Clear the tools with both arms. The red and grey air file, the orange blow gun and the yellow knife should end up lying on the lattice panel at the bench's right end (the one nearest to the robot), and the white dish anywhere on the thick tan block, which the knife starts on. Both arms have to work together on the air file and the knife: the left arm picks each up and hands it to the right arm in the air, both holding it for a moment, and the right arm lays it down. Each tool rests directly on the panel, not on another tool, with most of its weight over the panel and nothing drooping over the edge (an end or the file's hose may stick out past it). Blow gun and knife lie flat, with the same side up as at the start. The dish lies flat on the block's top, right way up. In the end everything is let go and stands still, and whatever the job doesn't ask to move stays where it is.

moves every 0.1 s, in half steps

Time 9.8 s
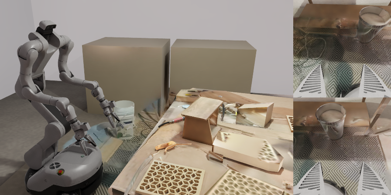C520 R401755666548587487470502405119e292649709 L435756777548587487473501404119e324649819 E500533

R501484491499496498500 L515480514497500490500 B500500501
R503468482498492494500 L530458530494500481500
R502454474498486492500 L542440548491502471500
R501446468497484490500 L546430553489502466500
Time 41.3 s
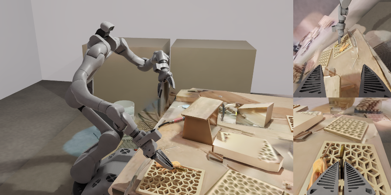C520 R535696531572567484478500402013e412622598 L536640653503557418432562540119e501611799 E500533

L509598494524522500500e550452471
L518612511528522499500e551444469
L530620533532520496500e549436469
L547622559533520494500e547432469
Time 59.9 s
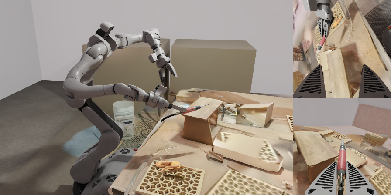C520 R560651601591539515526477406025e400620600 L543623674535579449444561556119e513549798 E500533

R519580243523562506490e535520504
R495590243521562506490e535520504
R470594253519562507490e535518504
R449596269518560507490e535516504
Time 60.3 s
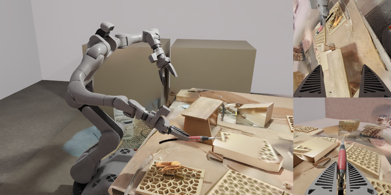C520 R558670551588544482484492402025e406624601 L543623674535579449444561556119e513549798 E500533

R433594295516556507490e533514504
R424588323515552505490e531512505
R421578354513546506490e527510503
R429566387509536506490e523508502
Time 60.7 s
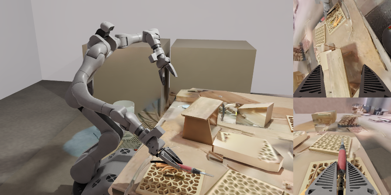C520 R543687517575551458451499413025e412626601 L543623674535579449444561556119e513549798 E500533

R443550421507526505490e518506501
R466528455504516501490e511504502
R487510484502506500490e504502501
R500504500
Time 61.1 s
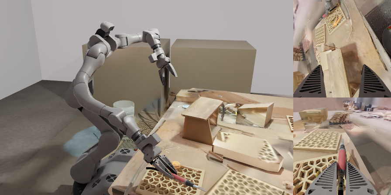C520 R537692508570553452443500418025e414627602 L543623674535579449444561556119e513549798 E500533

R503504504
R501504506
R501504506
R501502504
R501502504
hold
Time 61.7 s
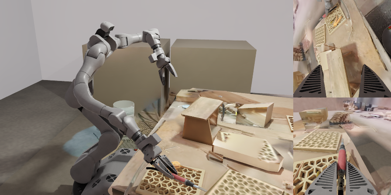C520 R537692509570553452443501418025e414627602 L543623674535579449444561556119e513549798 E500533

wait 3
L502500498e500502500
L509498494496498503500e502512502
L520496488491494508500e505526505
L532498486486490513500e505542507
L540504487482484515500e506554509
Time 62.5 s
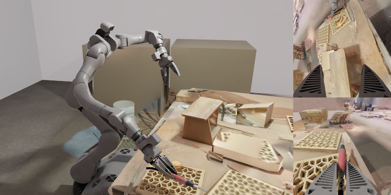C520 R537692509570553452443501418025e414627602 L548621671534576445438562548119e513555800 E500533

L551510491481480520500e504566511
L565516501478476522500e500576514
L575526513476474527500e493586519
L584542530477470529500e486592523
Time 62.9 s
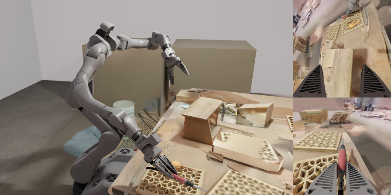C520 R537692509570553452443501418025e414627602 L563621672533571438423558526119e513569803 E500533

L592560551477464530500e478596524
L596578574477460532500e468598528
L596598597480458534500e459596532
L590620620482456536500e451592533
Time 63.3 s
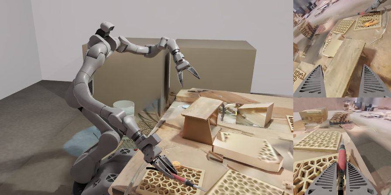C520 R537692509570553452443501418025e414627602 L584632688537568437410543494119e506586809 E500533

L580636642484454535500e441586535
L566652663486452535500e433580536
L546664677490452534500e429570535
L523670689494452534500e427560535
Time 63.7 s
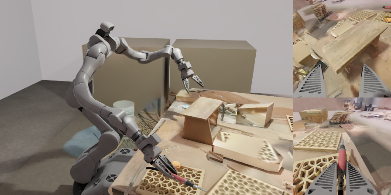C520 R537692509570553452443501418025e414627602 L598656721543570443411521460119e494600816 E500533

L504666692495456531500e425550534
L485658692497458527500e426540531
L467646683500462524500e430532529
L456632666502466524500e437522525
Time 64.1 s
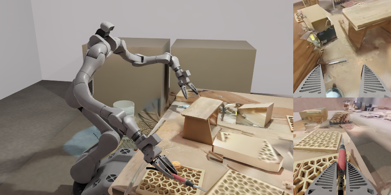C520 R537692509570553452443501418025e414627602 L597683758545576454424506435119e481607822 E500533

L453612648504470520500e447516520
L457586623503476516500e456510516
L461566590502484512500e468506512
L475540553501490506500e479504508
